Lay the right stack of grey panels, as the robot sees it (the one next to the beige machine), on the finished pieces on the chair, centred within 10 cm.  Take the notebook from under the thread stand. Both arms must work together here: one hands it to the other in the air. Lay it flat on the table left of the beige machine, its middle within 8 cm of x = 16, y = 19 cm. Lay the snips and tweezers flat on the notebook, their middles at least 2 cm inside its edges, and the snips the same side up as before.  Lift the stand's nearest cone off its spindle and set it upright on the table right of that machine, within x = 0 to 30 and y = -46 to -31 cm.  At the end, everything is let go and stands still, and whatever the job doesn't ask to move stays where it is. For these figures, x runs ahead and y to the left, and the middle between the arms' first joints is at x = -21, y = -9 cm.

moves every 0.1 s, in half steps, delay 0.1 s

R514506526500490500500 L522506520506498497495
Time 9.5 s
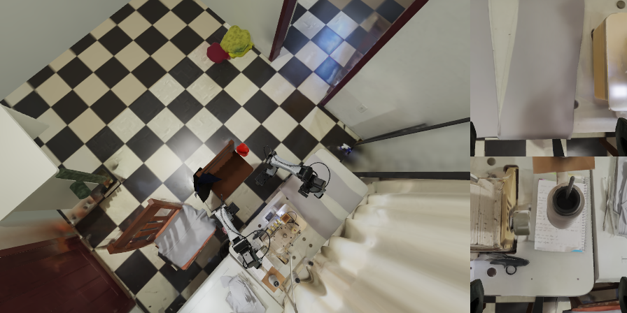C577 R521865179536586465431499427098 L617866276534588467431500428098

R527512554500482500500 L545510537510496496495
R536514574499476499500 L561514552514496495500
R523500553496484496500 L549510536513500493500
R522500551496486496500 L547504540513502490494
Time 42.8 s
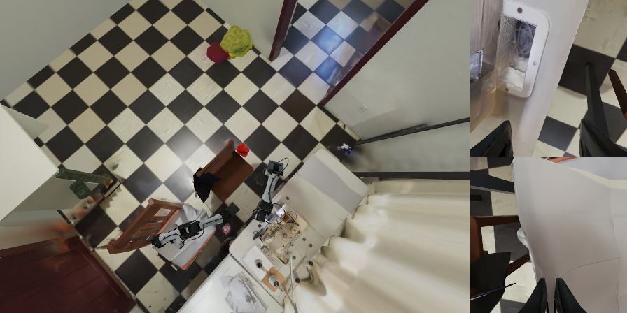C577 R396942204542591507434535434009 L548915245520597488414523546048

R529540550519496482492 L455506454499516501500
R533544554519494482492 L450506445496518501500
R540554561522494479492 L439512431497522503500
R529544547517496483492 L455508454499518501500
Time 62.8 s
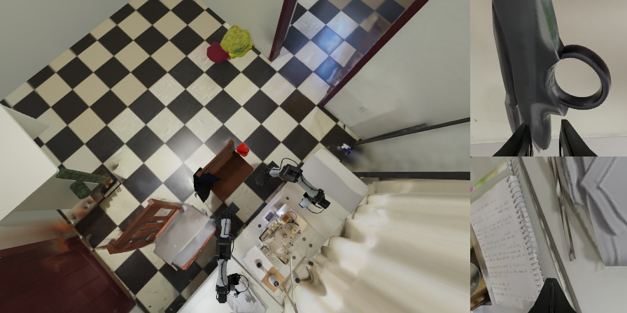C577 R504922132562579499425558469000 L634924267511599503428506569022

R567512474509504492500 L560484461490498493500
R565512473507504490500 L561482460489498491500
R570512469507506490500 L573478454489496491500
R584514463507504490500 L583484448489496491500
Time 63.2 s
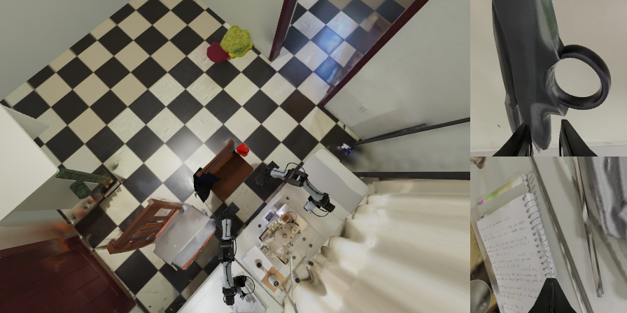C577 R515925129564577501427562470000 L643928261511599502427506569022

R568512476509504492500 L560482464490496493500
R568516478506504494500 L554484464490496496500
R571518473504506496500 L563482456489496494500
R577522470504506496500 L572486447490496493500
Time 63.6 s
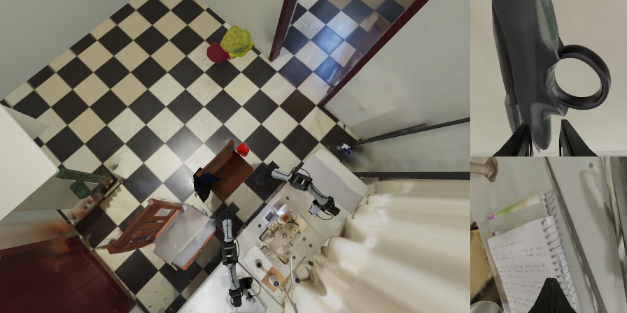C577 R526927126567575503429564471000 L653932255511599502427507568022

R565520481506504497500 L553484460490496496500
R555520485506504497500 L539484460490496496500
R547516479503504497500 L532478458490496493500
R544516479 L530478457489496491500
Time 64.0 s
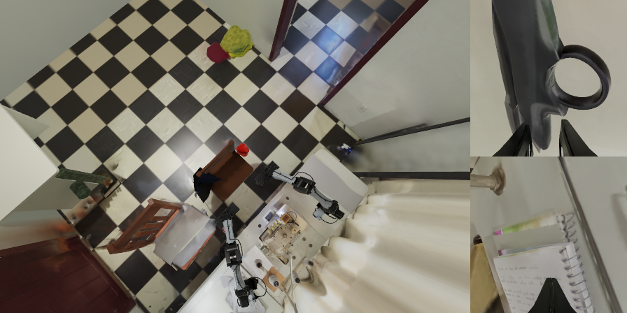C577 R535930124567574503430565472000 L660936250511599502427507568022

R543516484 L523478464492496494500
R537514486 L518476463490496496500
R531510486 L515472463492498494500
R527510485 L513470465490498493500
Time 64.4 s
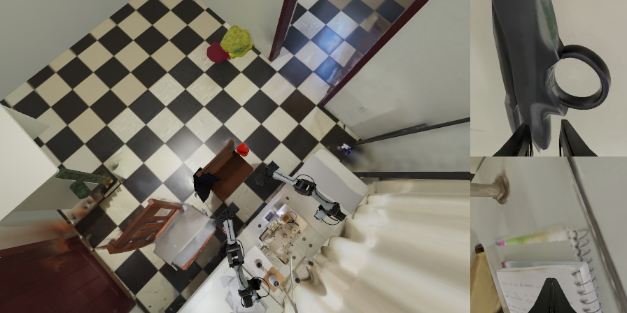C577 R541932124568573504430566472000 L664939247512599502426507567022

R527510485 L512470466490498493500
R527512485 L513470468492496494500
R526512486 L513470468492496494500
R520510486 L512468472492496494500
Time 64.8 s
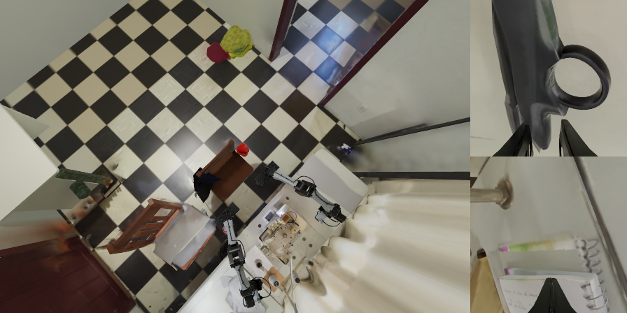C577 R544933123568573504430566473000 L665940244512599502426508567022

R514508486 L507464479492498494500
R512508486 L507462482492498494500
R510508487 L507460482492498494500
R510508487 L507460482492498494500
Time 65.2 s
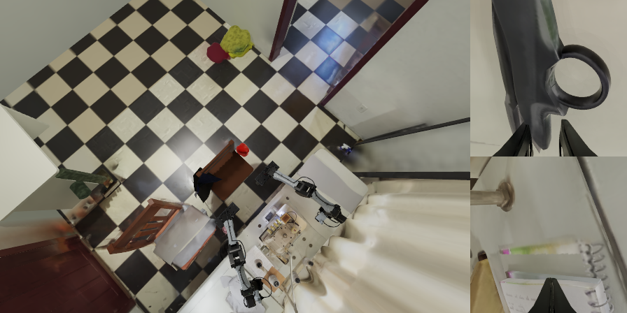C577 R545933123568573504430566473000 L665941243512599502426508567022

R509508489 L506462483492498494500
R507506493 L504468485492498494500
R504504496 L500476489494498497500
R501500496 L500476492494498497500
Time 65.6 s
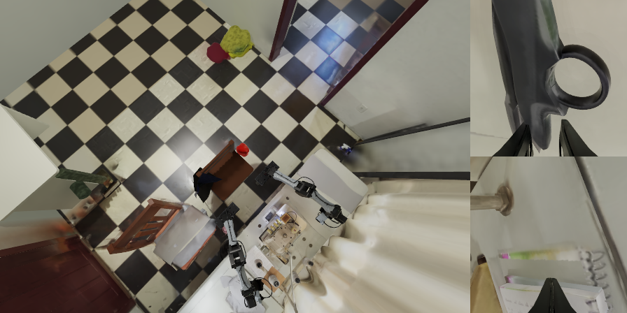C577 R546934122568573504430567473000 L666939242513599500426509566022

L502478493494500497500
L503482497
L501482499
L503482500
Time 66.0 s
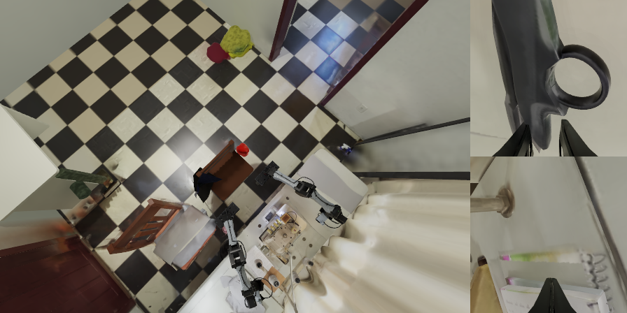C577 R546934121568573503430566473000 L665938241512599499426510566022

L503482500
L503484500
L501492501
hold
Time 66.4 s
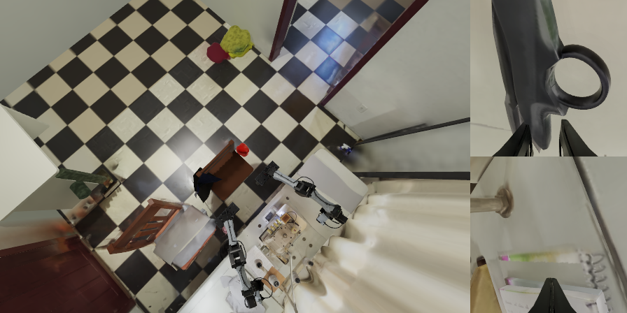C577 R546934121568573503430566473000 L666936241514599498426512566022

L499506504
L499506504
L499506504
L499506504
L499506501
L497506503
L499506501
L497506503
L499506501
R514516500500488500500 L496518504493500493500
R530532499500476500500 L493528507485500484500
R538542505500478500500 L487528510489500489500
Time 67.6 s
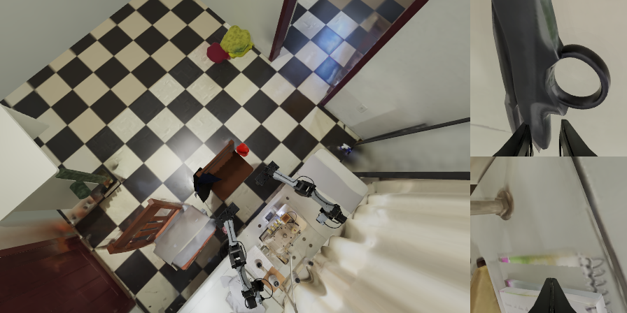C577 R547935120568574505430566472000 L666938241517598495426516566022

R541544511499484499500 L489516508494500494500
R518520521499492499500 L500514500
R498500521497496497500 L501518499
R478496532 L500518500
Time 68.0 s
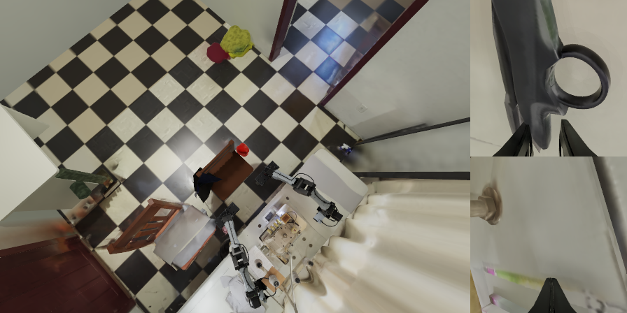C577 R552942121567574509432566467000 L664941242521597491427522565022

R467494541 L499518501
R455494552 L497518503500500503528
R444494560 L499518501500500503528
R435496565 L499514501500500503515
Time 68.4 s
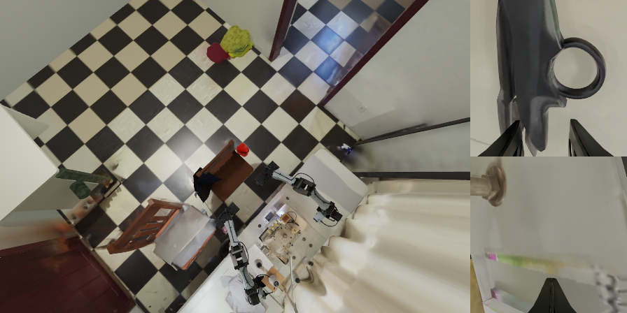C577 R550942127568573510434567466000 L665942241522597490428523565041

R431498564 L494516506
R430500565 L489490508
R431502567 L483462511
R430504568 L480436511
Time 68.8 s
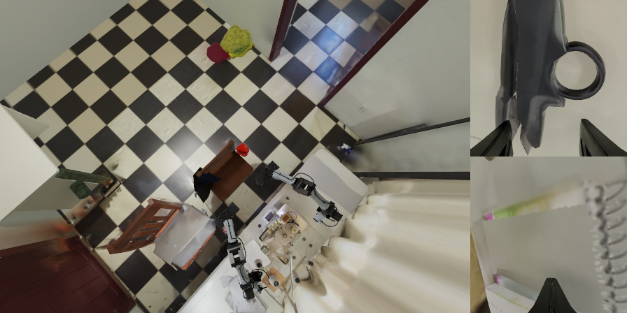C577 R542940135569572510435568466000 L664942241522597490427522565048

R430506568 L487410507
R428506570500498506500 L490384493487486487500
R431508570500498506500 L490370484481472480500
R448508553500498506500 L495398486480472483500
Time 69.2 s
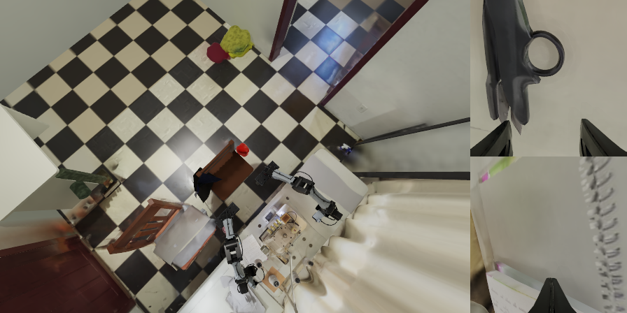C577 R534939144570571510435568466000 L660934245518598493425519564049

R448510553501498507500 L483410488480466486500
R441510560500500508500 L473420493480460488500
R432510571501500507500 L466412494476454487500
R430510574500500508500 L468396492472452483500
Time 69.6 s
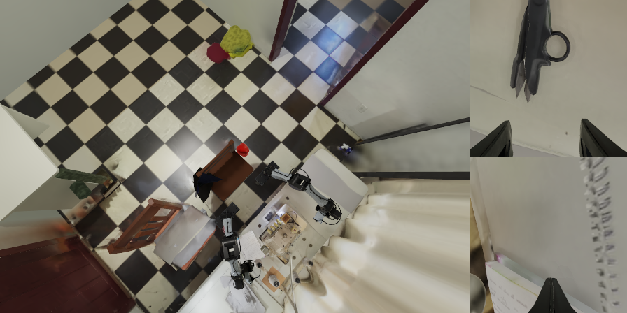C577 R528939151570571510436569466000 L656923244524596488417527550049

R431508572500498508500 L467392498469450483500
R432506574498498507500 L466400502469448485500
R445506559498496507500 L463410508468448490500
R460506550500496506500 L463416508466448491500
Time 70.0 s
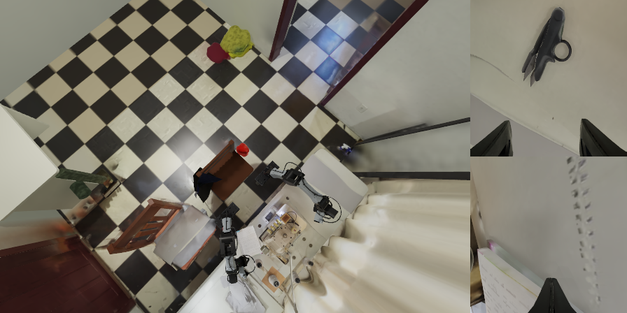C577 R519940159569572509434568466000 L649909244533593481411537526049

R470504543500496506500 L460420511466450491500
R471502545 L460420511463450491500
R473494538 L460424514463450494500
R475484532 L460428516463450494500
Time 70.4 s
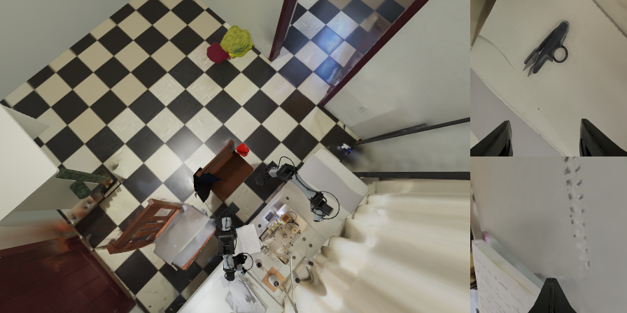C577 R515940162569572509434567465000 L641899246539588475409541500049

R481472524 L460434519462452495500
R484460515 L460438519460452497500
R486454511497500500500 L460440522459452498500
R483450505494500497500 L460442522459454498500
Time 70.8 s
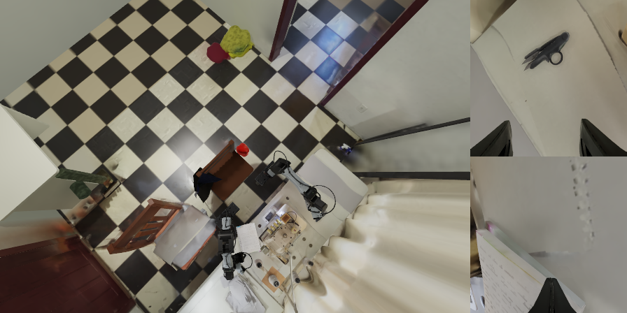C577 R514938166567573513433567468000 L633891249546583468411539474049

R476450507496500493500 L461448523458454499500
R470450515496500490500 L463452525458456499500
R469452519496500487500 L464456526458456502500
R470450521495500486500 L463460528456458504500
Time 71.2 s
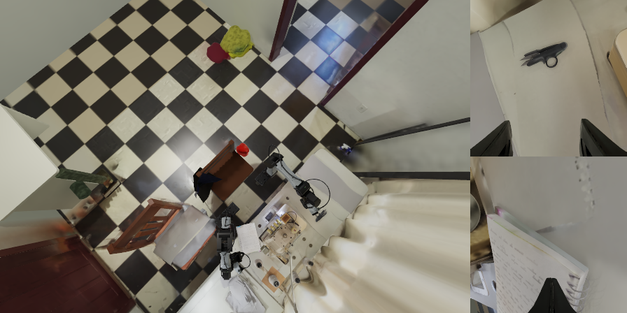C577 R509934169568572516433569472000 L626885253551577462418531451049

R471452525495500483500 L464462526455458505500
R470456529495500480500 L466466528455460505500
R470460535496500479514 L468468528453460506505
R468464539496498479505 L468474528455462508505
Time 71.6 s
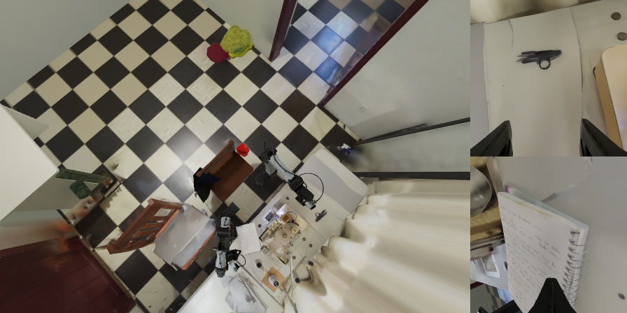C577 R504929174572567519437574477002 L618881258556570456427516433050

R471472545497498480500 L470476529453462509500
R472480549497498480500 L471478528455464511500
R475488555500498483519 L473480529453464512500
R474494559503498483519 L474484528453464512500
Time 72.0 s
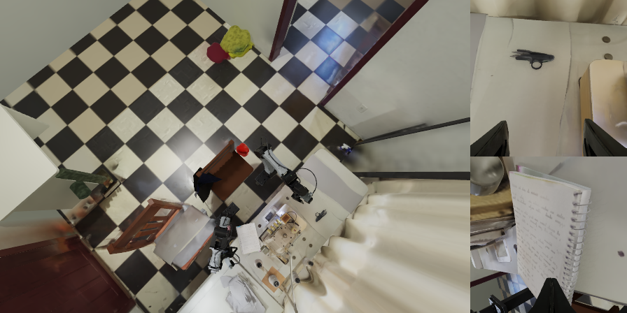C577 R498926180577560520443580479005 L612880262560563450438496421053

R474498562504498485520 L477488528452466513500
R472504566506498483511 L478488527452466513500
R475506566506496486516 L481490524453470515500
R481506561507496487512 L486492520457474513500
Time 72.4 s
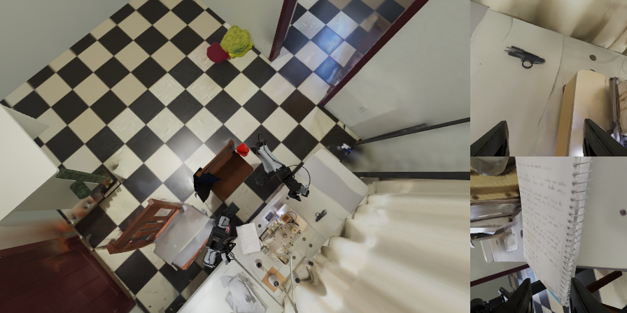C577 R492926187582554521449584483032 L607879267563555445450473417053

R486504555504494490506 L490492518464476512500
R494502542503496492500 L497492511476482507500
R495500541504496493511 L498492510480484505500
R497498540506498492511 L501492510482486504500
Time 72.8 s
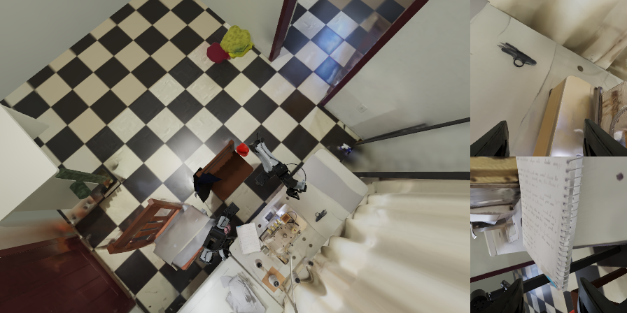C577 R489927192583551522452586483043 L604879269564550441459458419053

R497498540509498492505 L498490510482486504500
R498498538509498492500 L498490510482488504500
R498498538507498493500 L498490510482488504500
R498498538507498493500 L498490510483488503500
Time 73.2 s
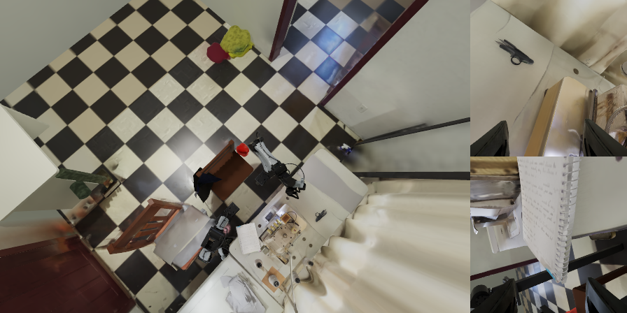C577 R488927194584549523453587485051 L603880270565548440464450421053

R499496534507498493500 L501488507484488501500
R504496530507498493500 L503488506489490500500
R505494526506500494500 L506488506493492498500
R508492523506500494500 L507488504494492497500
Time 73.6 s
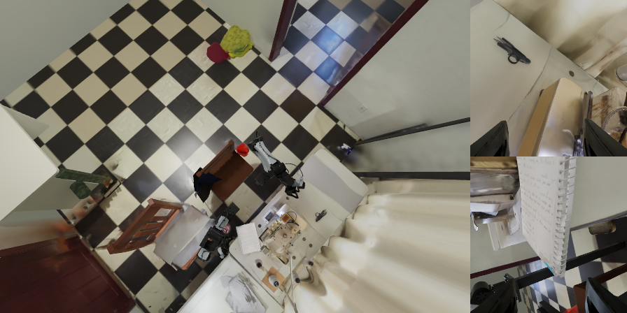C577 R486928196584548524454588485051 L602880271565546439467446423053

R508492523506500494500 L507488504494494497500
R508492523506500494500 L507486504494494497500
R505494514 L504490504497494497500
R503496509 L504492504
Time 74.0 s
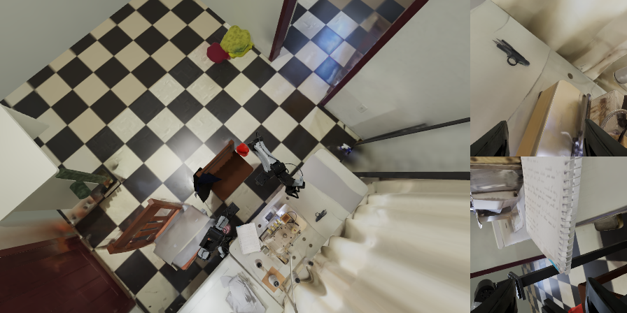C577 R487927198585546525456589487051 L602880271566545440467445423053

R501498504 L503492503
L503494500
L501494499
L499496499
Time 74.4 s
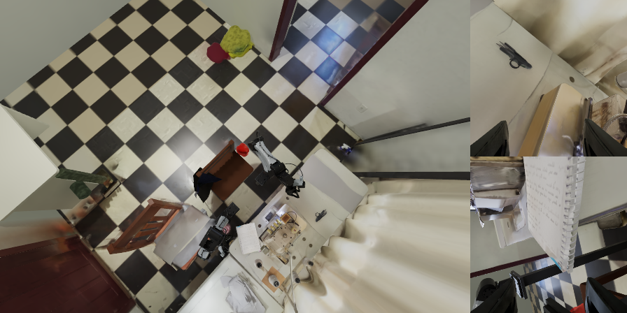C577 R487927199586545526457589488051 L603879272568544441469445423053

L499496499
L499496499
hold
L499496499
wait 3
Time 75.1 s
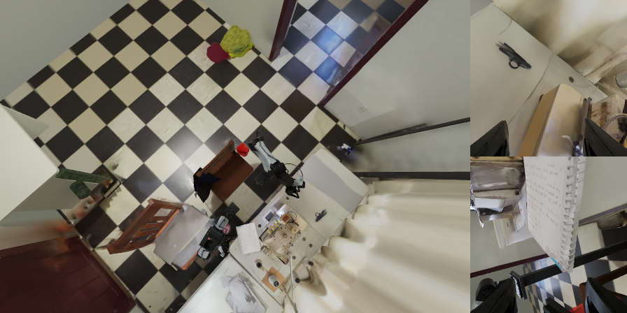C577 R487927199585545525456589488051 L603879271568544441468445423053

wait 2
R518500521500508500500
R538502544500516500500
R543504547499518501500
R534522526500518500500
R525542509500514497500
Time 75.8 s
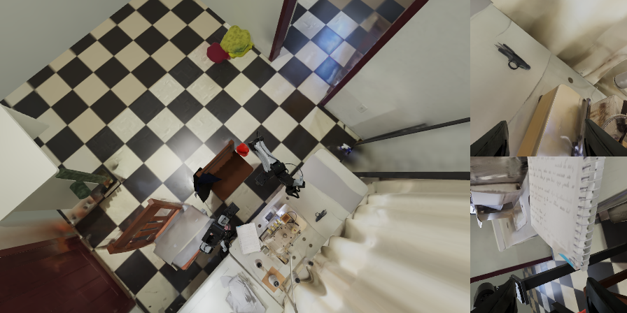C577 R492928207586547522455588488051 L603879271568543441468444423053

R524552499503512494500
R527550499507510493500
R535540499507508493500
R542530501507506493500
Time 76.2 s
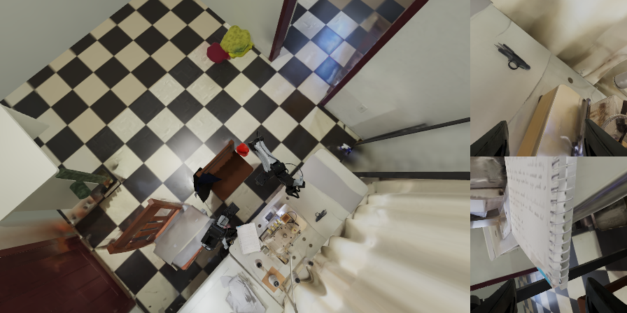C577 R495937209586548517453587487051 L603879271568543441468444423053

R548522501509506492500
R548520501510508493500
R537510498510510493500
R524502496510510493500
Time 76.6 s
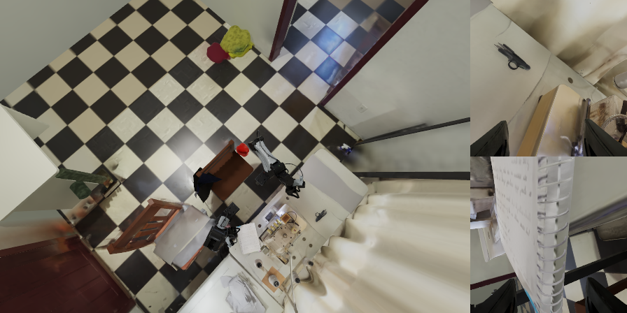C577 R501942210585549518453587486051 L603879271568543441468444423053

R513498493507508493460
R510500493506506494460
R509500494506504494470
R506504494503504497478
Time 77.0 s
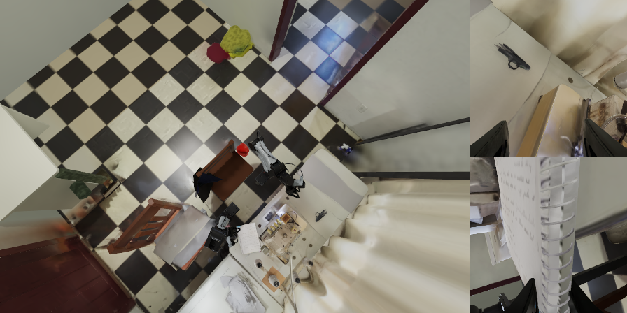C577 R503941210587546517455589490022 L603879271568543441468444423053

R503504494504502499478
R501504496503502500478
R494488497
R487472496
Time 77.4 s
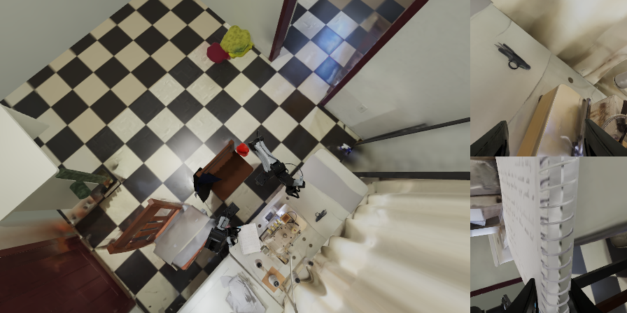C577 R504941210588545516456590491022 L603879271568543441468444423053

R483460494
R476460493496498504490
R469464466489508508490
R464468440483518511490
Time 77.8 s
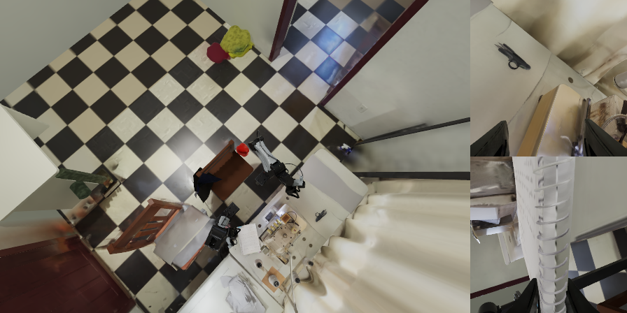C577 R503935209589543517457590495019 L603879271568543441468444423053

R463466424481524512490
R464456420484530507490
R463448419484534504490
R462442415482536504490
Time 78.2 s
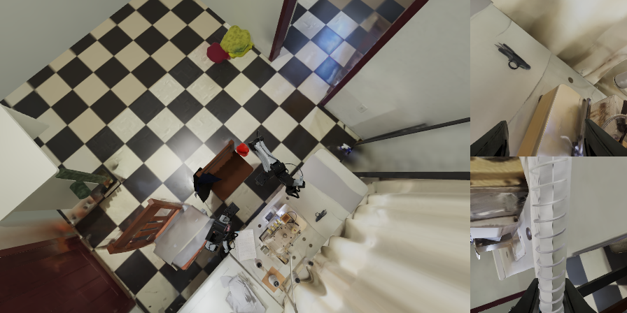C577 R498930200588548505452588494016 L603879271568543441468444423053

R471456436484526504490
R471448439482526501490
R467438437480528500490
R464422429476532498490
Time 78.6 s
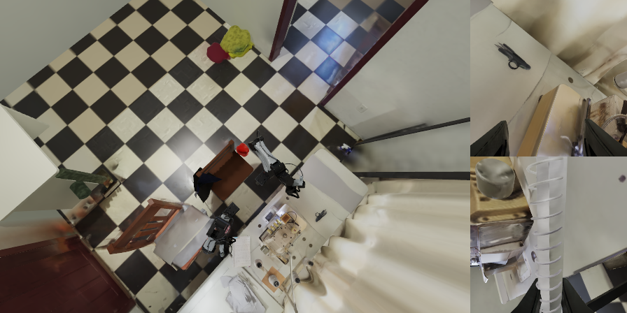C577 R494925191586551492449586498015 L603879271568543441468444423053

R475430440477526497490
R478422446477526494490 L495490483493506504500
R477412450476528493490 L488480464484512510500
R473398443473530493490 L481472449477516511500
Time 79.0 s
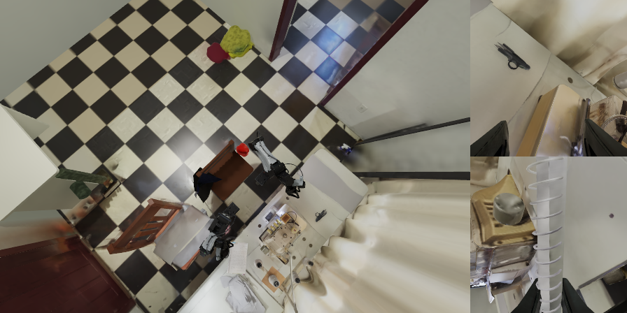C577 R489917184583552479447585500015 L603878271567543440468444424053

R478414452473524493490 L481476454480514511500
R482410459475524491490 L477476456480516511500
R482400464475524488490 L475470452477516514500
R479384461470526490490 L470466446474520514500
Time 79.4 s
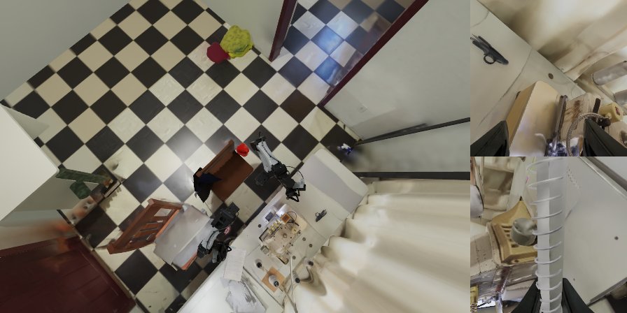C577 R486908179580549466448585501015 L600874264561541432467435431053

R484400466470520492490 L475474457481516512500
R489398474472520491490 L472476460480516514500
R492392480473520490490 L470470454479518515500
R490376479470522490490 L464466449477522517500
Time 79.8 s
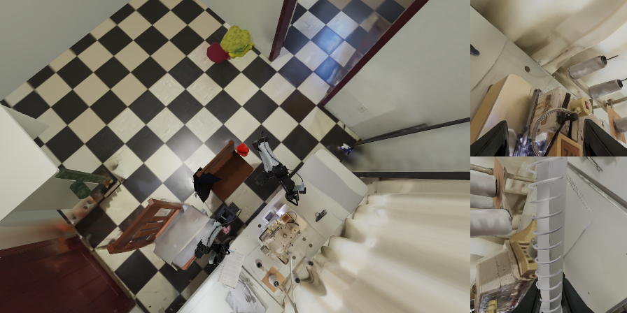C577 R484897175577546455449586501015 L597870257553537424466427441053

R493392482473518490490 L471474459483518514500
R502392490475516485490 L468474461483518514500
R509388497476514484490 L462468458481520515500
R510374502472514485490 L458462451477522517500
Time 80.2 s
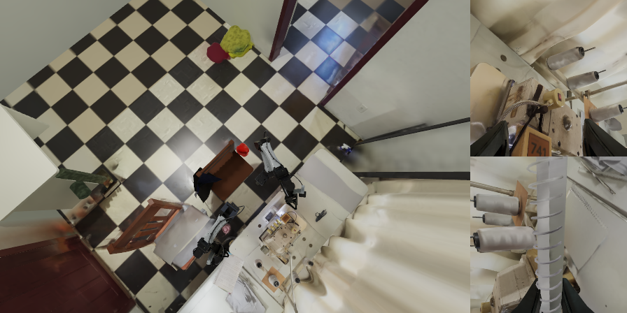C577 R483885173574541446452588500015 L593867250544534417467420450053

R508390500472512488490 L467472463481518515500
R517394509476510487490 L464474466484518515500
R525392515480508483490 L460470464483520517500
R529378519479506481490 L453460457479524518500
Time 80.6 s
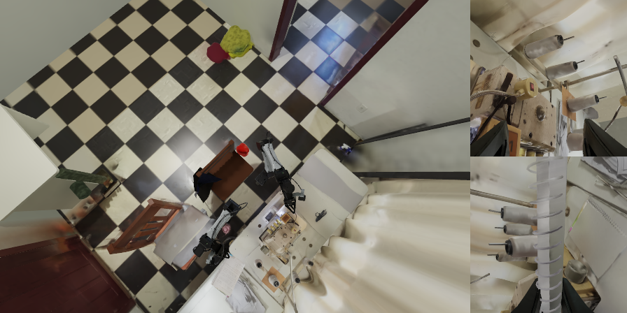C577 R484874174571535439456590499015 L588863244535530411470414459053

R527396516479504484490 L464472468484520515500
R538402522485500481490 L459474470486520517500
R549406528492496477490 L454468467486522517500
R560396536493492476490 L447460462483526520500
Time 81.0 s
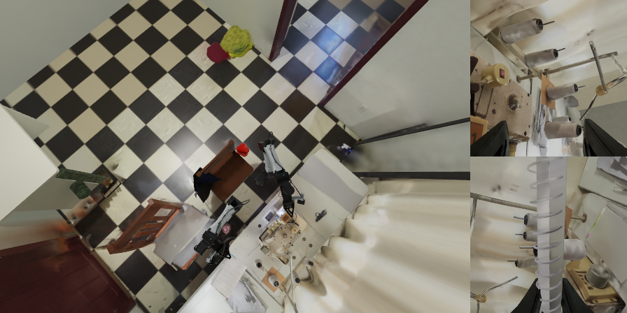C577 R487863176570529435462592500015 L583859238525525406473409468053

R549412530490494479490 L461468474486520514500
R556422535496490479490 L455472474486522517500
R567428543506484475490 L447466471486526520500
R573430549510482473490 L443462467486528520500
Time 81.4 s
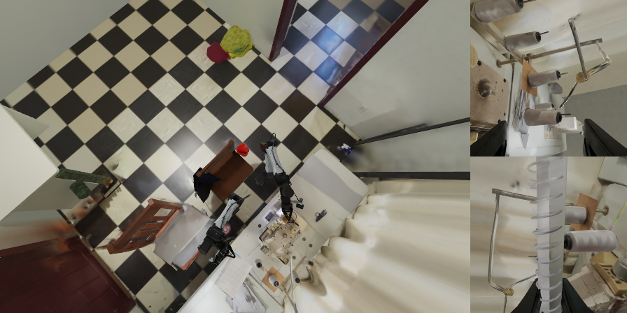C577 R494854179574524437470595501015 L577856232514521403478405476053

R574432556507480476490 L441464468487528521500
R575438566507476476490 L440466472487528521500
R578444572509474478490 L438464474487528521500
R557456556506480483490 L454472484490522515500
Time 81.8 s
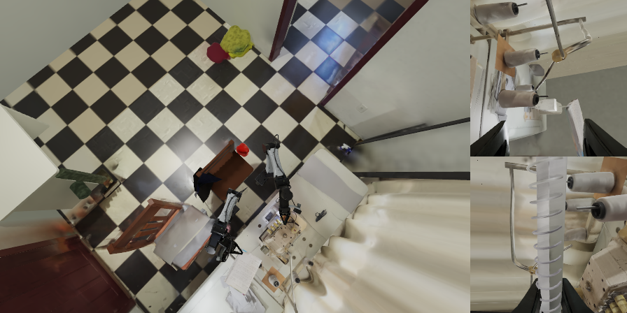C577 R506846186583519447480598504015 L569851226500516401486402484053

R551470562507480485490 L452472485491524517500
R550482569506478486490 L448470484490526518500
R553488569504476487490 L442466481490528518500
R542490560504480490490 L451476487493524515500
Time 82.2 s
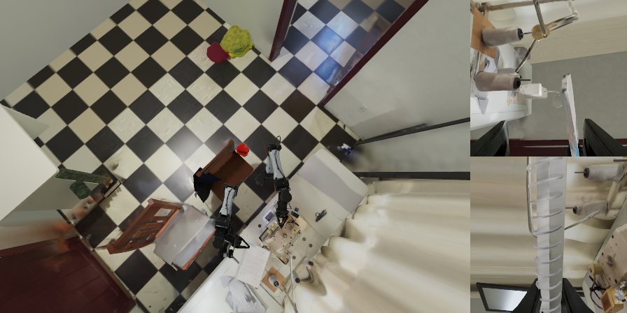C577 R515841196590513458486599501015 L562847222488511401493401490053

R529492553507486490490 L456478492494522514500
R518496541504490493490 L459478495494520511500
R515496538501490496490 L462478495494518511500
R514494537497492497490 L466480497494516508500
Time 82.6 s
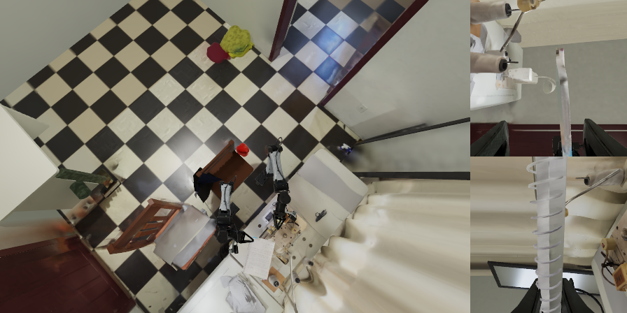C577 R521839204595509469492600504015 L556845220479508403499400492053

R512494530494492497490 L473482498494514508500
R508496526494496497490 L476482498496512507500
R507498521496498499490 L477484500496512507500
R505498520494498500490 L477484500496512504500
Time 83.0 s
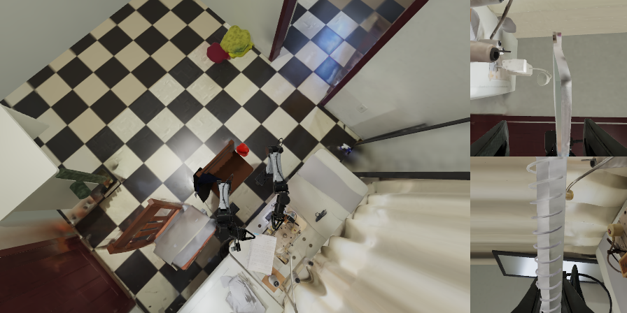C577 R523839208597507475494600505015 L553844218474506404503400493053

R505496520492498500490 L479486501496512504500
R504496518490498498490 L480484500496512504500
R501496513490500498490 L483486503494510503500
R500498508492504500490 L487488504496508501500
